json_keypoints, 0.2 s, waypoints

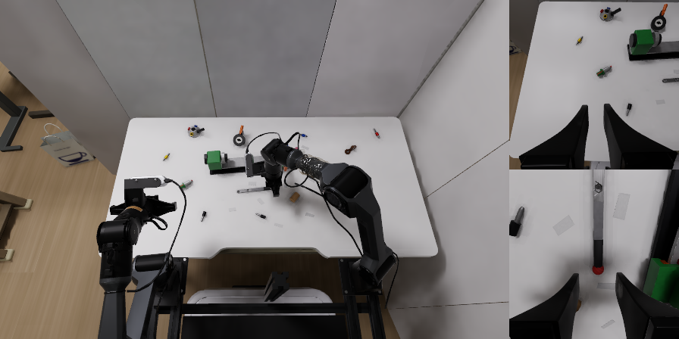R 308 -34 67, 1 -4 -100, 99 11 0, 38. L 168 317 258, 64 3 -77, 5 -100 0, 16. Camera -126 32 1012, 46 0 -89, 0 -100 0
{"right": {"points": [307.7, -29.3, 187.2, 279.5, -36.8, 67.2, 337.2, -30.5, 67.3]}, "left": {"points": [91.1, 312.5, 350.3, 168.9, 298.6, 258.2, 166.9, 334.4, 258.1]}}

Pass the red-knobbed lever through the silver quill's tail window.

{"right": {"points": [308.0, -24.5, 173.0, 285.1, -31.5, 52.8, 334.2, -26.5, 53.3]}, "left": {"points": [91.2, 312.5, 350.2, 168.9, 298.2, 258.1, 166.9, 334.6, 258.0]}}
